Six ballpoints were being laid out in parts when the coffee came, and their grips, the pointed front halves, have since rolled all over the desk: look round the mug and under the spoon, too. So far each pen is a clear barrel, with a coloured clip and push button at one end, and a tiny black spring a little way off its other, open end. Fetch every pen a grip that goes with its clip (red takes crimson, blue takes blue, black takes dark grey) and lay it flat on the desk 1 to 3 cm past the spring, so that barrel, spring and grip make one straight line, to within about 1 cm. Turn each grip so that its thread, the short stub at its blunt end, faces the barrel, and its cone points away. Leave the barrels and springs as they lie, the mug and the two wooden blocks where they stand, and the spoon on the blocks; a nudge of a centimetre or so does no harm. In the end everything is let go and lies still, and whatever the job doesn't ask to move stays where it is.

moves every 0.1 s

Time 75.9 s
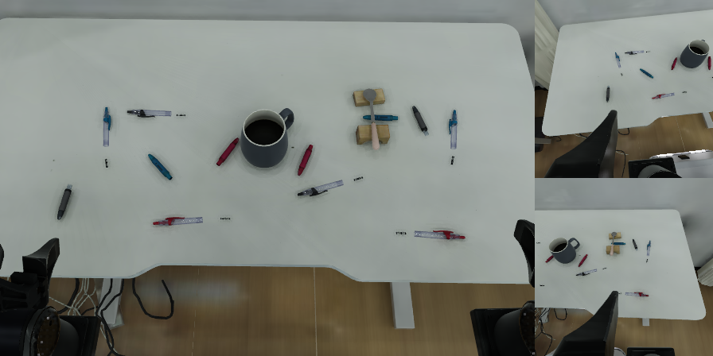C565 R582618294492568573600503507100 L432618287511565576599499486100

R500504504492500499500 L498504503499506505500
R500508508485499498500 L497508506499512511500
R500511513479499497460 L494515511495514516492
R500510515477499497460 L491520516492513518492
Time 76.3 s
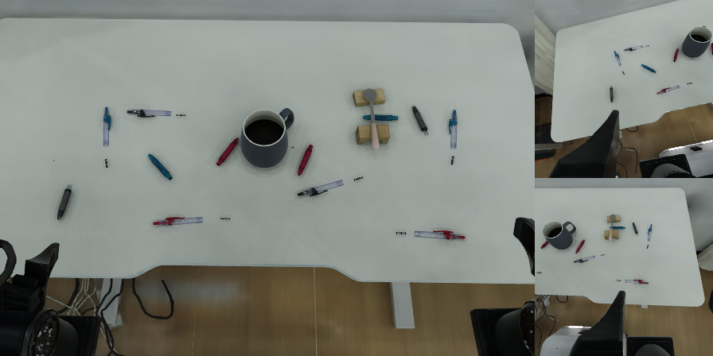C565 R582622296493580560600503507077 L431621289512568572597509476095

R499511518477499497460 L490522518488510518500
R499511519477499497469 L490522519486508518500
R500512522477499497481 L490520518484507517500
R501513524477499497493 L491519517483507516500
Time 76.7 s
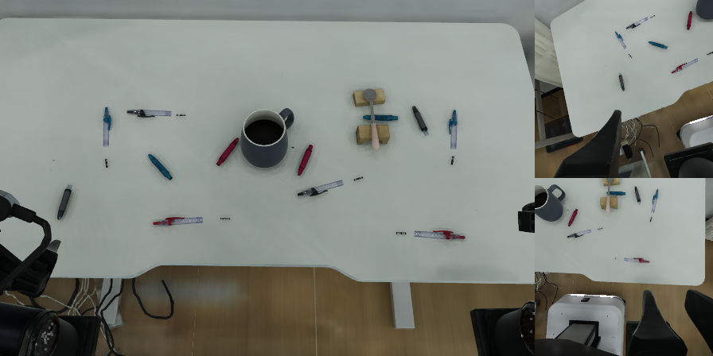C565 R581627301495594534600503507037 L429629294503581558590522464093

R501516528478498497500 L491519516483507515500
R500518531478498497500 L491519515483507514500
R500521534480497498500 L492519515483508513500
R500522536481497498500 L492519515483508513500
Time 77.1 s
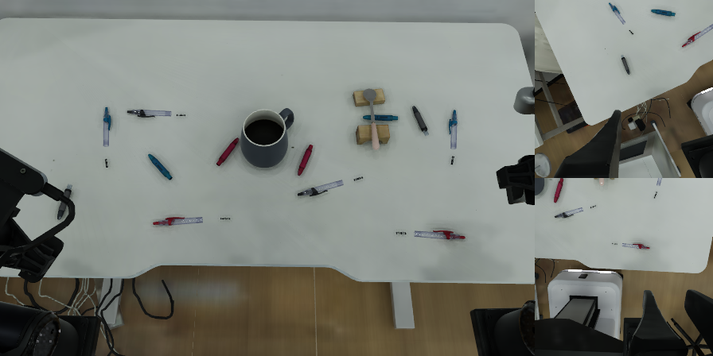C565 R581634310497600509600502508037 L426635299494591540583527452093

R499523538484497499500 L492519515484510512500
R499523539487497499500 L491518516484510512500
R500524539490497499500 L491518518485511511500
R500523539492497499500 L490518520485511511500
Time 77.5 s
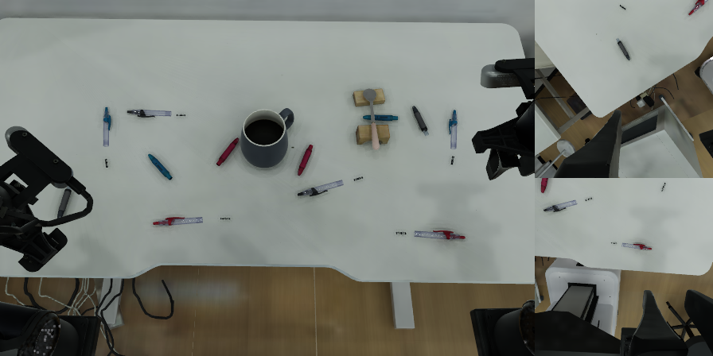C565 R580643322498600491599503511037 L424643303484596522574526438093

R500524538494497500500 L490519522486512510500
R500524538496497500500 L489521522486513509500
R500524538497497500500 L489523523487514508500
R500524539498497500500 L489524524487516507500
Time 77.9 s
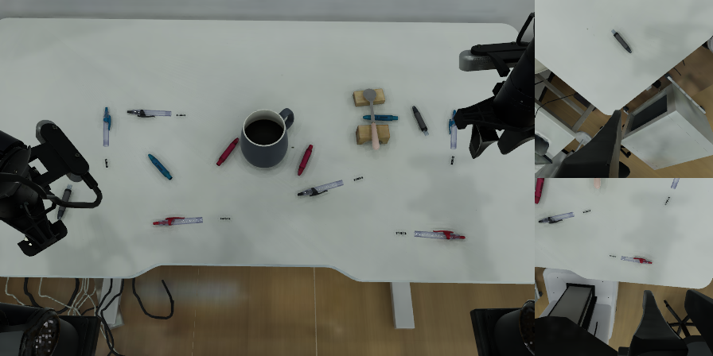C565 R580651334498599486599504513037 L421651308477597507562521424093

R500524539 L488525525488516506500
R500524539500497500500 L488527525489516505500
R501524539501497500500 L488527526491516504500
R501524538502497500500 L488527526492517503500
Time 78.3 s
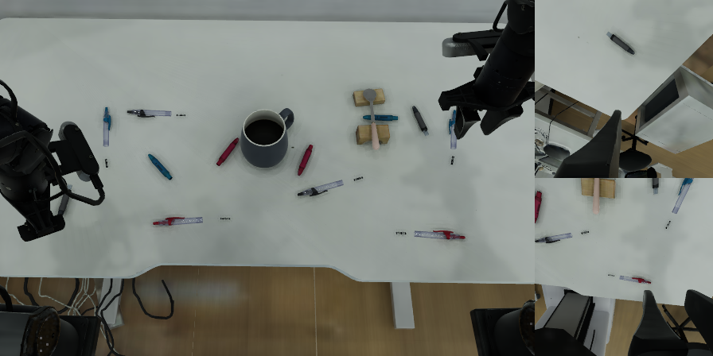C565 R579659346498599485599504515037 L417660315472596498547512413093

R501524538502497500500 L488527525493517502500
R501524539503497500500 L488527524493517501500
R501524539503496500500 L488527524494516500500
R501525538504496500500 L488527524495516500500
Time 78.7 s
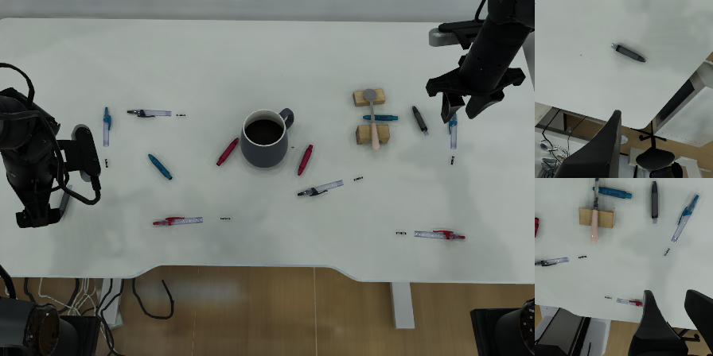C565 R578667358498599488598504518037 L414669322471596496531506405093

R502526537504497500500 L489526524496515499500
R502528536504497500500 L489526523496515499500
R502529535504497500500 L489526523497515498500
R502530534504496500500 L489526523498515498500
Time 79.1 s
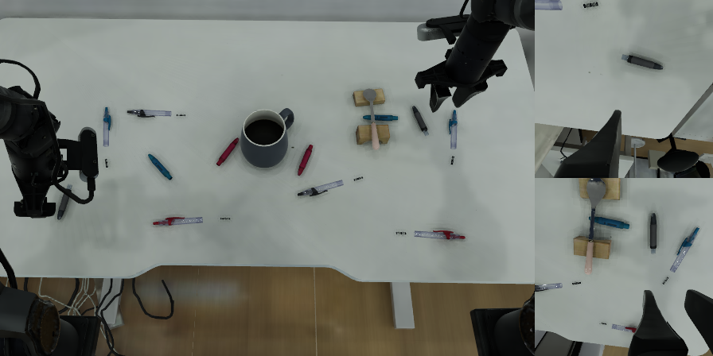C565 R578676369498600492598504521037 L410678328472596496516501401093

R502529532504497500500 L490525520498515498500
R502527528504497500500 L492521517498514498500
R502521522503497500500 L494517513498511498500
R502518517503497500500 L496514509498510499500
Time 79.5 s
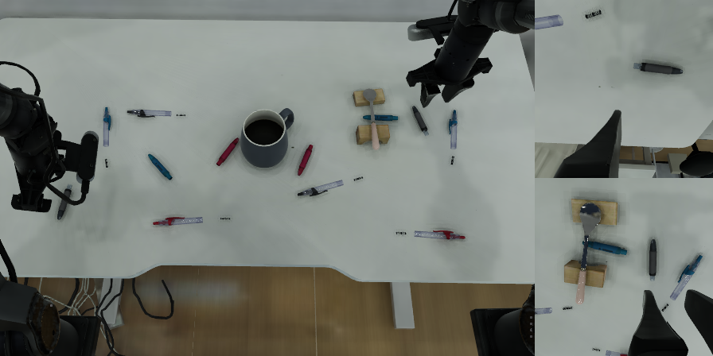C565 R578685377498600495597503524037 L408684332474597498502499400093

R502516514502498500500 L498513506498509499500
R503515511 L499512504498509500500
R503512509501498500500 L499510504498508500500
R503508507 L499507503498505500500
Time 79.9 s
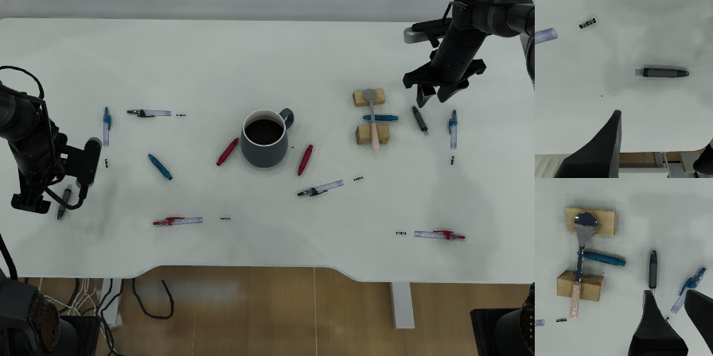C565 R578689380498600496597503525037 L408687333474597498493496400093

R502507505 L499506503499504499500
R502508504 L499507502499503499500
R502509503 L500508501499503499500
R502510503 L500509501499503499500
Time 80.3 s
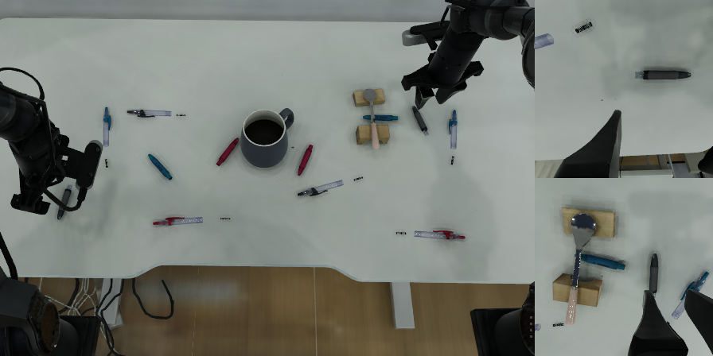C565 R578691380498600496597503525037 L407689333475597498490495401093

R502508503 L500507502
R502505503 L499505502
R502503503 L499503502
R502501503 L499503501
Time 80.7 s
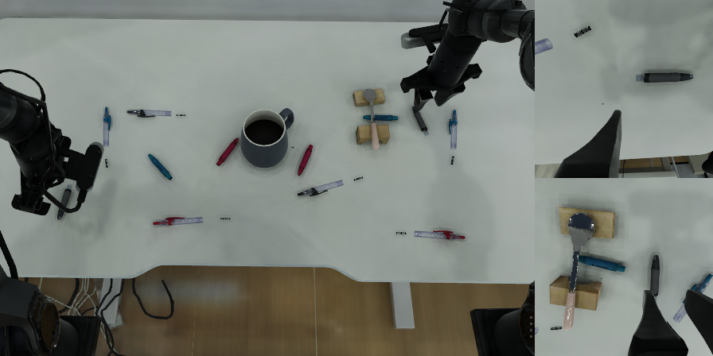C565 R578693381498600496597503525037 L407690333476597498488495401093

R502501503 L500503501
R502501503 L500502501
R502501502
R502501502
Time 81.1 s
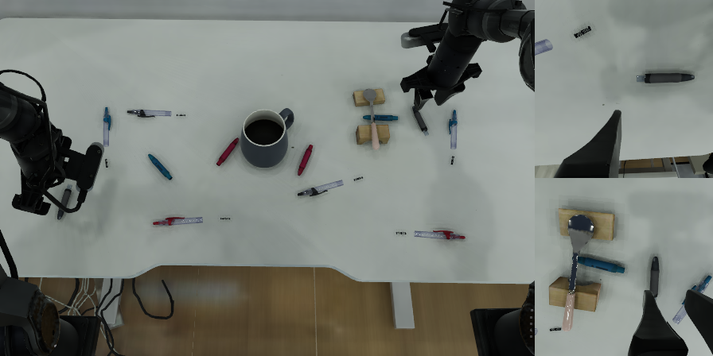C565 R578693381498600496597503526037 L407690333476597498488495401093

R502501501
hold
hold
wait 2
R500514498501499499500 L501514498499500500500
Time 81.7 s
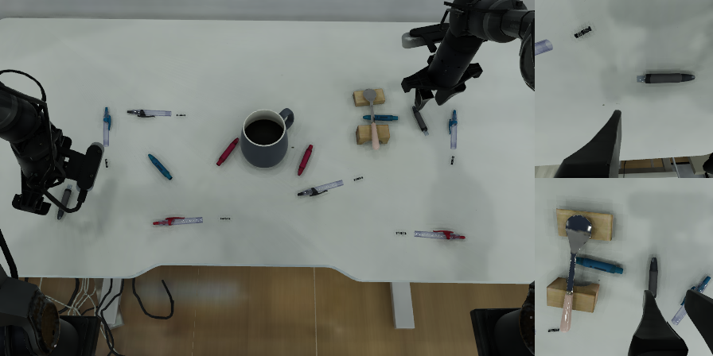C565 R578694381498600497597503526037 L407691333476597498488495401093

R500529496 L502529496
R500527495 L502525496
R500527492 L502522497
R499525492498498499500 L502520497500500499500
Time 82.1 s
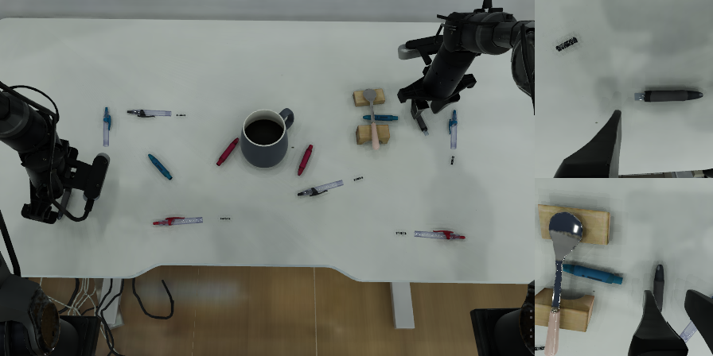C565 R579702381498600498596502526037 L408699332476597497489494401093

R499522493 L501519496
R499519493 L501516497
R499512495 L501510499
R499508496 L500506499
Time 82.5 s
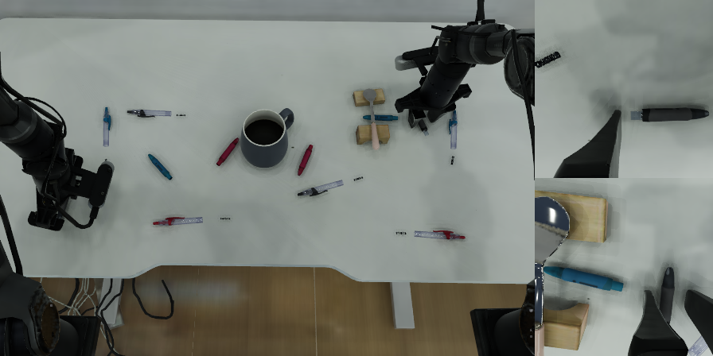C565 R579707380498600497596503527037 L408704331476597497489494401093

R499505496500499500486 L500503499
R499505497500499500486 L501503498
R499505495499499500475 L501503497499501500487
R498505494498499500482 L501504497499501500487
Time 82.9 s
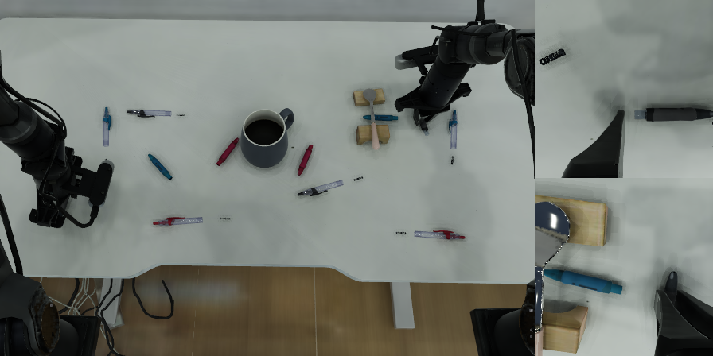C565 R579707380498600499596502527012 L408704332476597498489495401083

R499505493498500500493 L501504495498501500476
R499505493 L501504494498501500482
R499497495 L501504493498501500491
R499489497 L501504493498500500493
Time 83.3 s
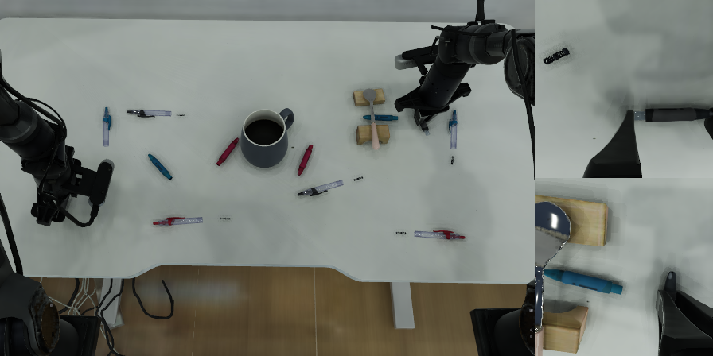C565 R579707380498600499596502527010 L408704332476597499489496401070

R499484498 L501496495498500500493
R499478499 L501488498498500500493
R499475502 L500482499
R499475504 L500477501
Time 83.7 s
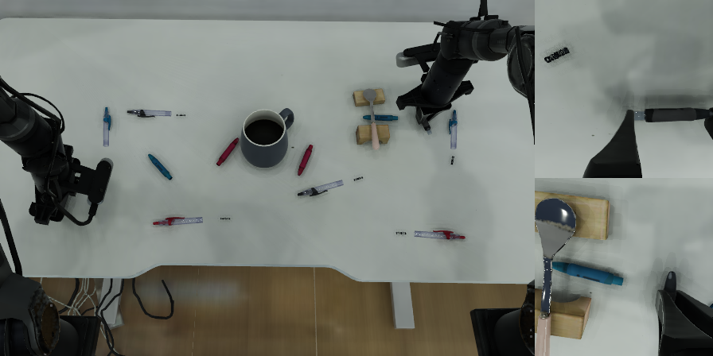C565 R579704380498600497596502527010 L408701332477597497489494401070

R499480504 L499480502
R499483503 L498484500
R499485503 L497487499
R499486503 L497490499
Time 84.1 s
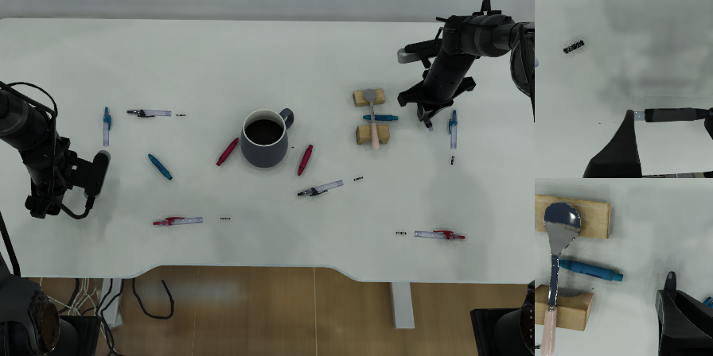C565 R579702380498600497596503527010 L408697333478597497488494401070

R500487503 L498493498
R499489503 L498495498
R499489503 L497495498
R499489503 L497495498
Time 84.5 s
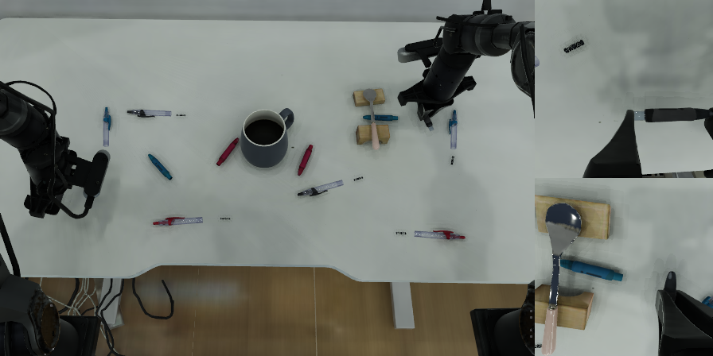C565 R579701380498600497596503527010 L408697333477597497488494401070

R499489503 L497495498
R500491503 L498497498
R500494502 L499499498
R500497502 L500500498
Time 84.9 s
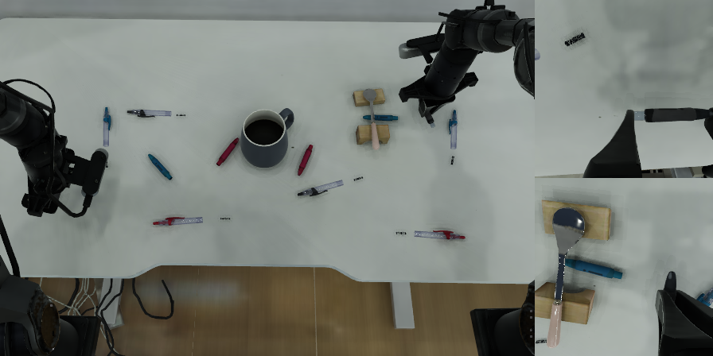C565 R579699380498600497596502527010 L408696333476597497489494401070

L500500498
hold
hold
hold
R498499499501508500491 L506499503502493500490
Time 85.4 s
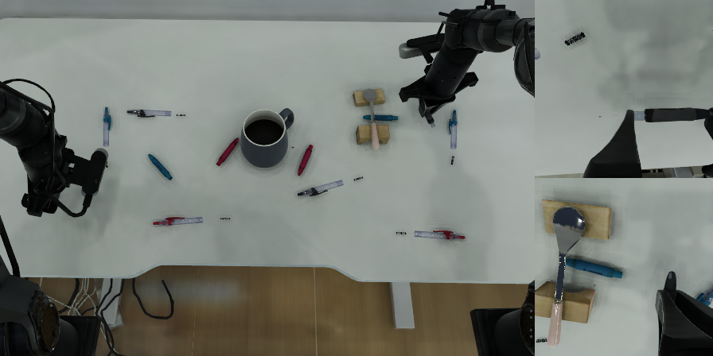C565 R579699380498600497596502527010 L408696333476597497489494401070

R497499496501516500491 L511499507504486500490
R495499493501523500491 L521498514505483501490
R494500490500525500491 L529498521506483501490
R492501488500525500491 L534497527507483502490
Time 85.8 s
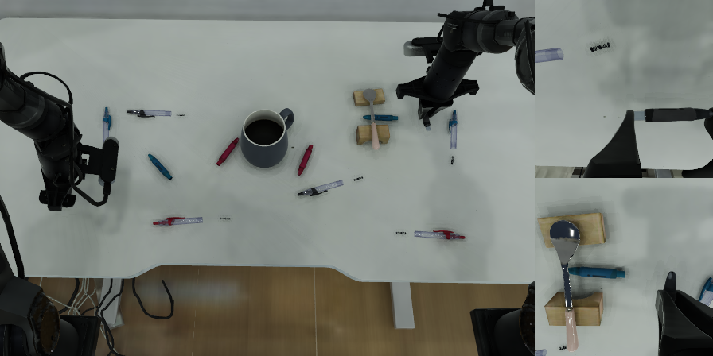C565 R578698378498600497600502505010 L414695337475597497505499400070

R491500487501525499491 L537499528507483502490
R489500484501524499491 L537501527507482502490
R488500483501524499491 L537502526507482501490
R489500482501523500491 L537502525507481500490
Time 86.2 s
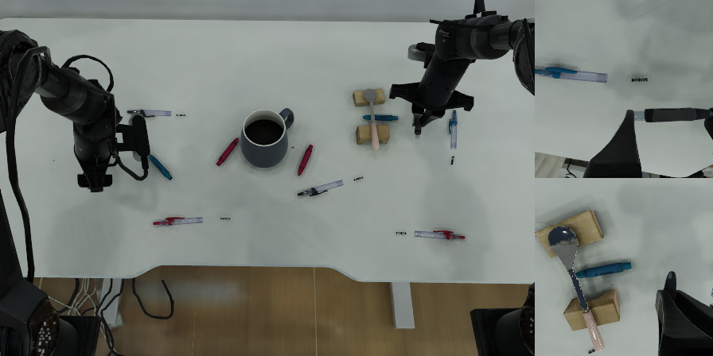C565 R575697373498600497598501478010 L426694346473596500523507403070

R489501483501523500491 L537502525507480499490
R489501483501522500491 L538502526507478498490
R489502483501522499491 L538502526507478497490
R489502482501522499491 L538502525507477497490
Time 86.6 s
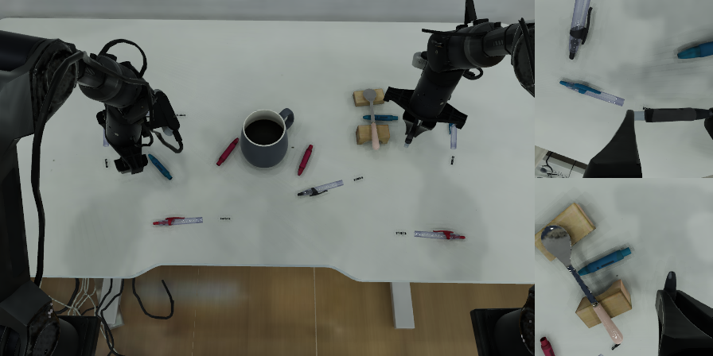C565 R572697367498600497590500455010 L437694355474596502545514412070

R489502482501522500491 L538502525507476496490
R489502483501521500491 L538503524506476495490
R490502483501520500491 L538502524506476494490
R490501484501520500491 L537502524506476493490
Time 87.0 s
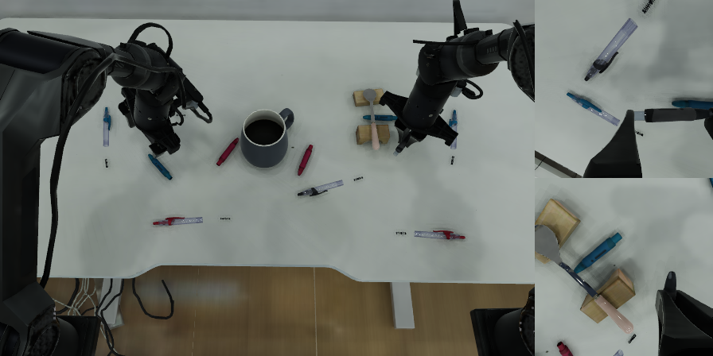C565 R569697361498600498577500436010 L448694363478597502566517427070

R490501483501520500491 L537502524505476493490
R491502484501519500491 L536502523505476492490
R491502485501519500491 L536502523504476492490
R493503487501518500491 L536502523504477491490
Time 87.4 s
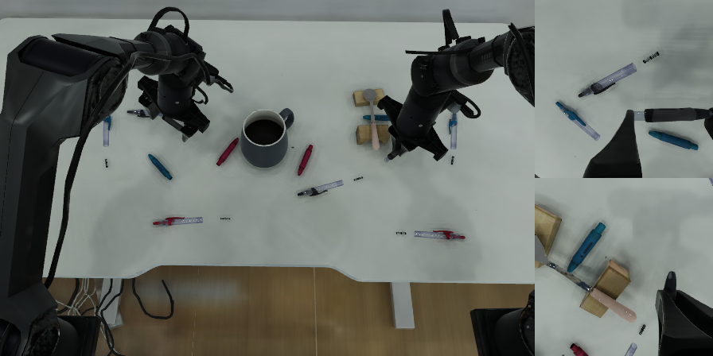C565 R566697356498600499562500422010 L458694371485599503584514448070

R494504488501518500491 L537502523504477491490
R496506490501517500491 L535501521503478490490
R497506492500515500491 L531501518502481491490
R499506494500512499491 L525501514501484492490
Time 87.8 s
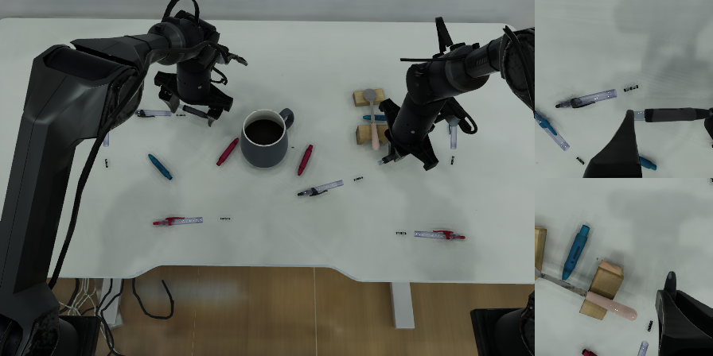C565 R565697354498600500547501412010 L467694378494600503595507469070

R500507495500510499491 L520504512501485493490
R500509494500510499491 L517506510501486493490
R501510494499509500491 L515507509501487494490
R501510493499507500491 L511506507501490495490
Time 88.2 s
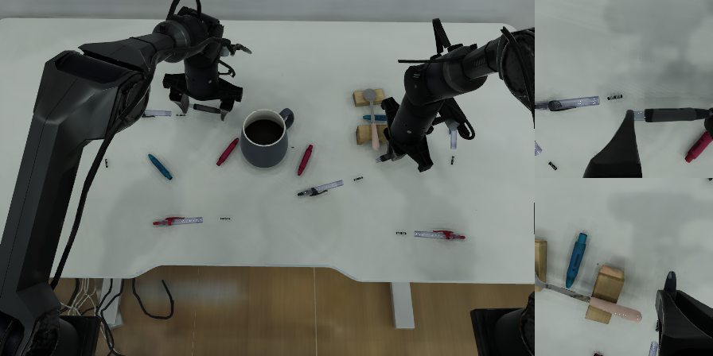C565 R564698354499600502538502408010 L471695380500600502599501483070

R502512492498505500491 L507507505501492496490
R502513492498506499491 L504509504501493497490
R502513492498506499491 L503510505501493497490
R502513492498506500491 L502511506501493497490
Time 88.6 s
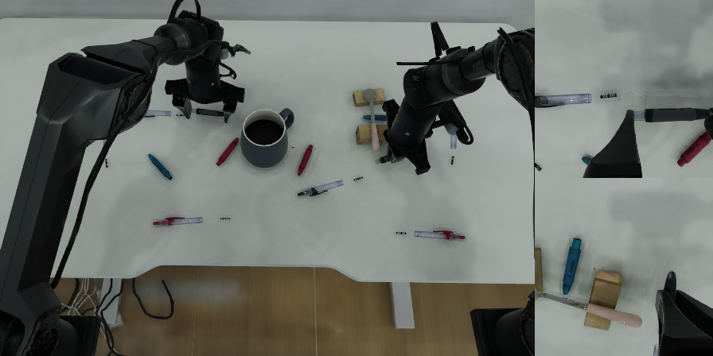C565 R565699353499600501533502406010 L472698379502600500599498489070

R501511493498504500491 L502508507502494497490
R501510493 L502505507502496498490
R501509493 L503502508503498498490
R502508494 L503501508503498499490
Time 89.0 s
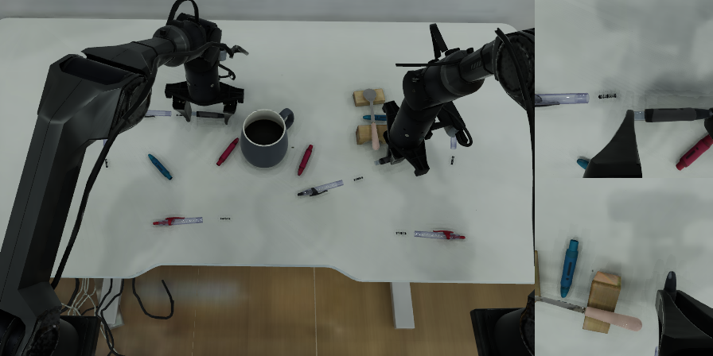C565 R565700353499600501532501405010 L472699379503600500600497493070

R502507494 L503501508503499499490
R501507494 L502501508503499499490
R501506495 L502501506
R501504496 L501501504
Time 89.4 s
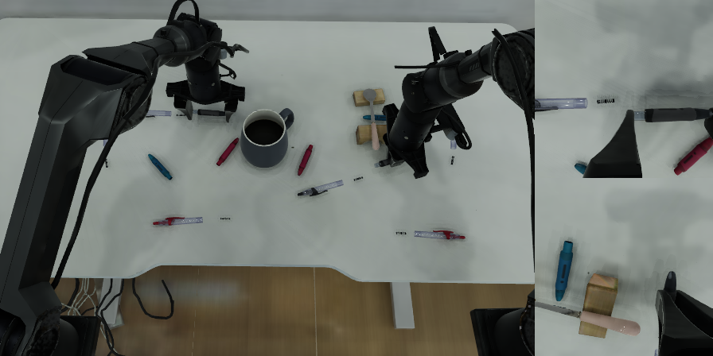C565 R565701352499600500531500405010 L472699381504600502600496493070

R501502497 L500501502
hold
hold
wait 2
R500507499501500500491 L500507500
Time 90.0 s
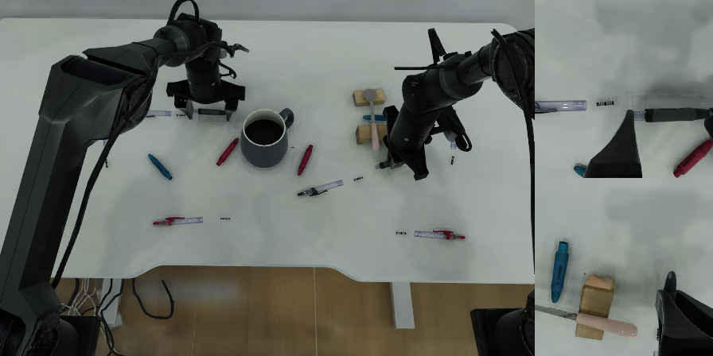C565 R565702351499600500531500405010 L473699381504600502600496494070

R500513498 L500514499
R500515498 L500515499
R500513498501499500491 L500513499
R500508499 L500508500
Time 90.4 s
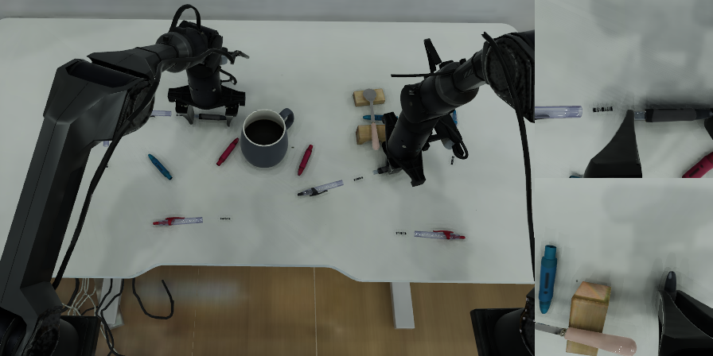C565 R565706350498600500529501404010 L472703380504600502600496494070

R500504500 L500506501
R500502500501498500514 L500506501500500499514
R500502500500498500514 L500507501500500499511
R500494502500498500511 L501498501500500500508
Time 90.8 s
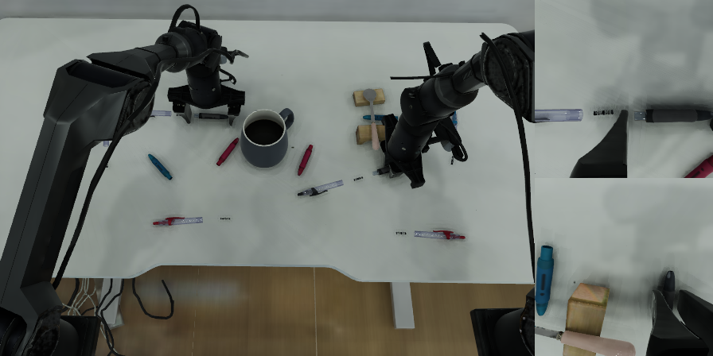C565 R565707350498600501529501404022 L472703381504600503600496494080

R499486504 L501489501
R499475508 L501477499500501499500
R498465513501500500500 L502465499501502499500
R499463522499504501506 L503457494503507496460
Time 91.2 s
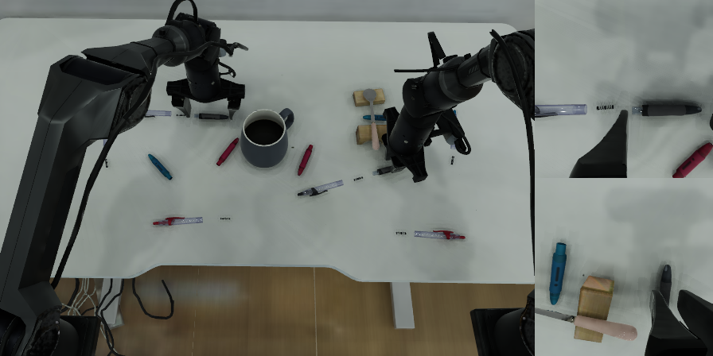C565 R565701352498600501529501404023 L473697382506600505600495494074

R499465530497508502506 L504455488504511494460
R500471536495510503500 L505457484506514493462
R501475537494510503500 L506458486508514492482
R501483535494510504500 L507463482509514493493
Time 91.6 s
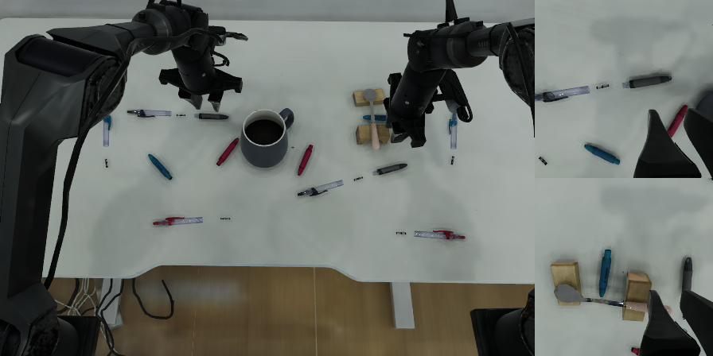C565 R564693364495600498518499402027 L474684377514599509597488480029

R501489532493510504500 L509467477508515493500
R501491531493509505500 L511483470506516495500
R501490531493508505500 L514495465504517496500
R502489527494507505500 L514509467502516498500
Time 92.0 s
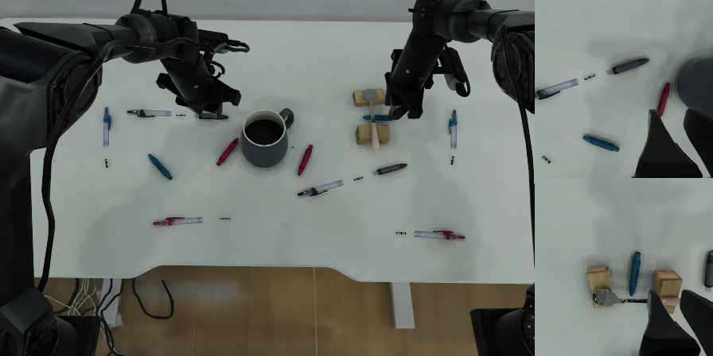C565 R564691374489599492508493401027 L477679368521597511592484464029

R502489522495506505500 L512514472501514499500
R502491516497505504500 L509513480501511499500
R501496511498505503500 L507512486501510499500
R501500508499504503500 L505512490501508499500
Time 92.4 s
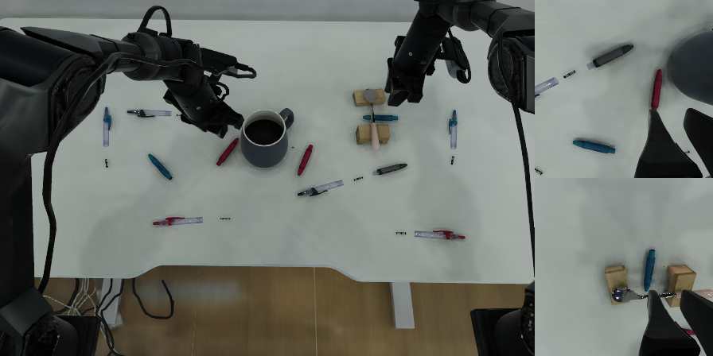C565 R564690380484598490503491400027 L479683362523597510587484453029

R501501506500504502500 L504512491500507499500
R501501505500503502500 L504513490499506500500
R501499505 L503510491499505500500
R501500505 L502509493499504500500
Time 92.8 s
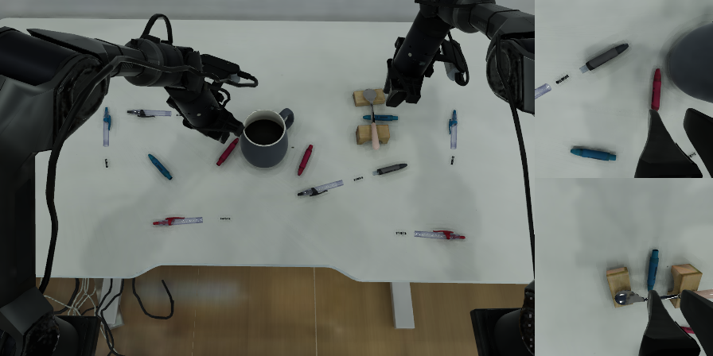C565 R564692380483598490501490401027 L480685361525596510584484449029

R502501504501502501500 L502510493499504500500
R502502504 L502511493499503500500
R502502504 L502512494499503501500
R502501503 L501509494
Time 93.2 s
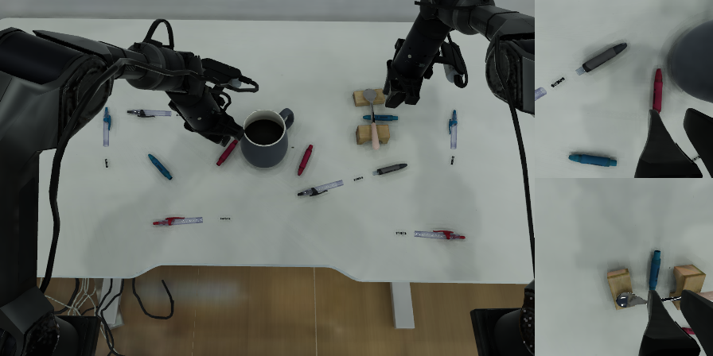C565 R564693380482598490499490401027 L480688361525596509584483448029

R502500503 L501506494
R502499503 L502503495
R502499502 L502502495
R502498502 L502502495
R502498503 L501502496
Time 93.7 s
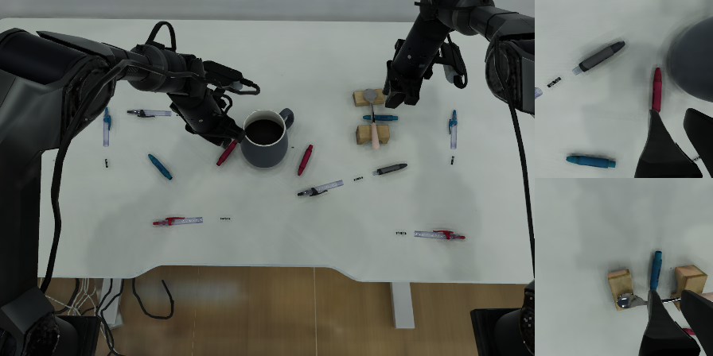C565 R564693380482598491499490400027 L481689360525597509583483447029

R502498502 L500502497
R501498502 L499501498
R500498502
R500498502
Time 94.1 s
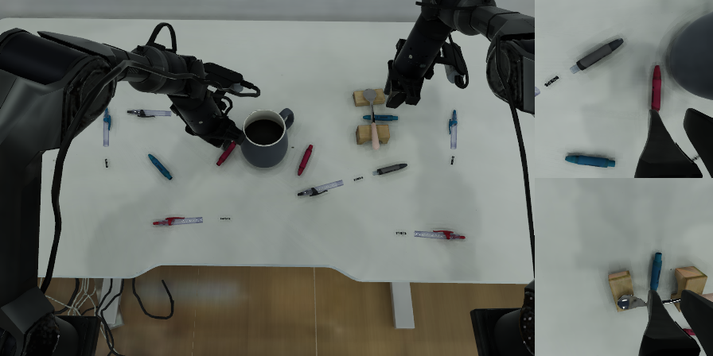C565 R564693381482598491499490400027 L480689360524597508583483446029

R500498502
hold
hold
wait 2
R500515497499501500500 L501514499501500499500
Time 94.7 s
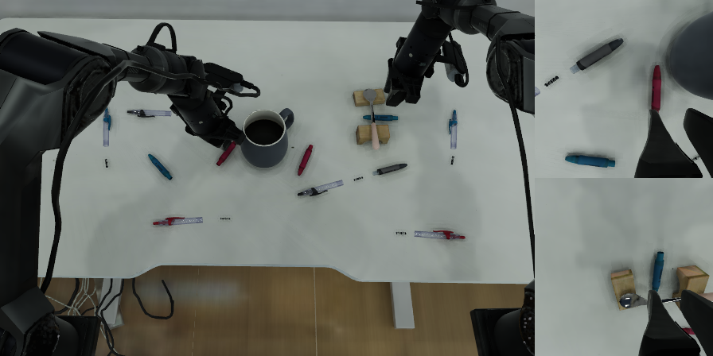C565 R564693381482598491499491400027 L480689360524597508583484446029

R501530494498501500500 L501528497
R501528495 L501526497
R501527495 L501524497
R501524496499500500500 L502521498
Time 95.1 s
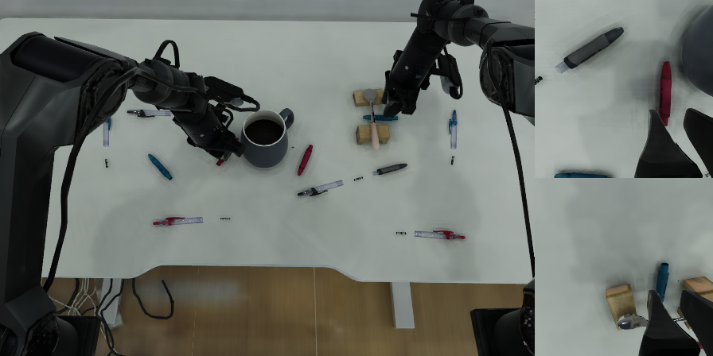C565 R564701380481598490497489401027 L480698358525597508582484445029

R500522496 L502518499
R500520496 L501516499
R500513499 L501510499
R500509501 L501507500
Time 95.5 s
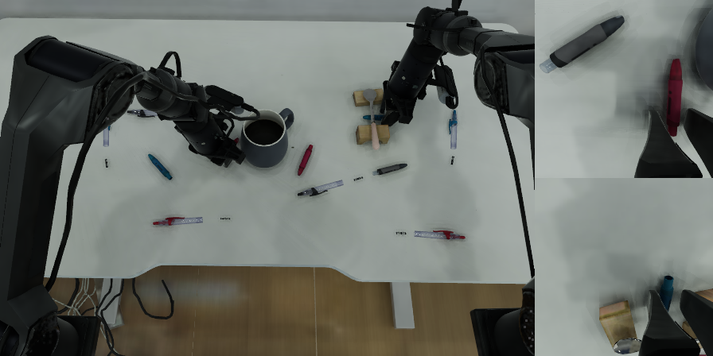C565 R565706378481598488496487401027 L480702358525596509582484445029

R500506501501499500495 L501503500
R500506501501499500494 L501503500
R500506499501498500480 L501504500500499500494
R500506499500498500483 L501504499500499500494
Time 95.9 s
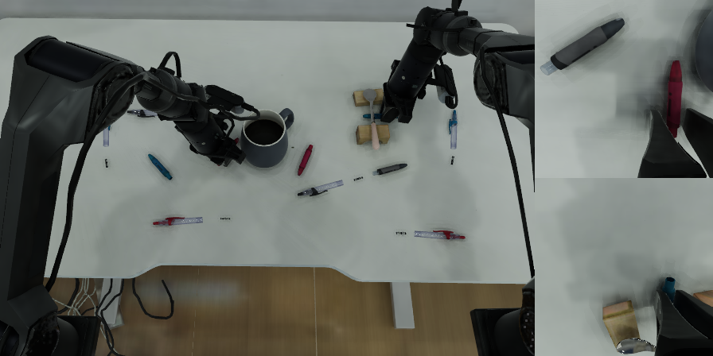C565 R565707379481598489497488401012 L480702358525596509582484445025

R500505498500499500493 L501504499500499500480
R500505498 L501504498499499500482
R504499498 L501504498499499500493
R509492499 L500503498
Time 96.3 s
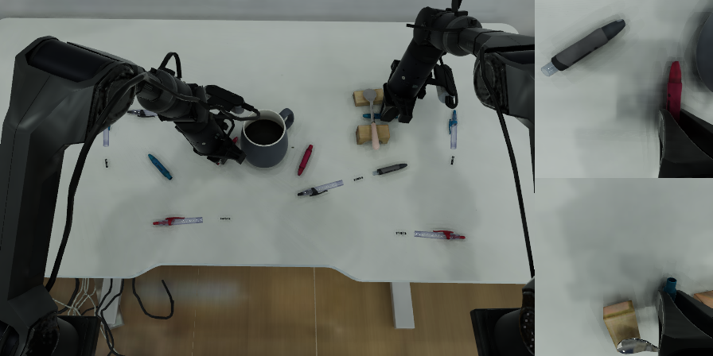C565 R565707379481598489497489401010 L480703358525596510582484445010

R517491498 L501496499
R523490499 L501490501
R522490499 L501487501500500499491
R517484500 L501481503
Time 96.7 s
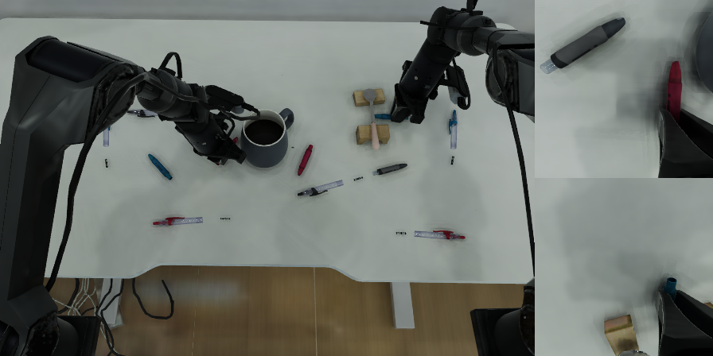C565 R570706378480597489496488401010 L481702358525596509583484446010

R512477500 L501475504
R508474500 L501474504
R506475500 L500476503
R505482499 L499483502
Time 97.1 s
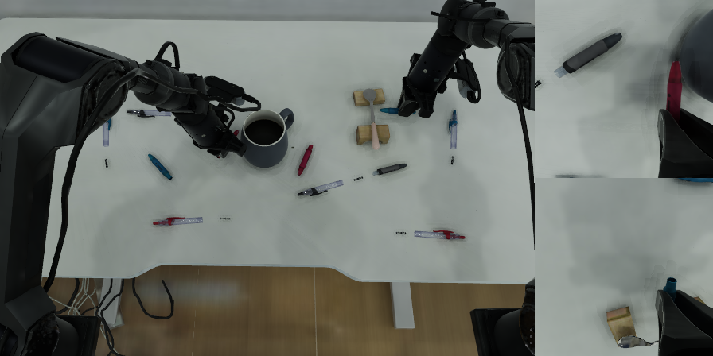C565 R572701379480597490496489401010 L481697359526596510582483445010

R504487499 L499488501
R503491498 L499491501
R503491499 L499491502
R503491499 L499491502
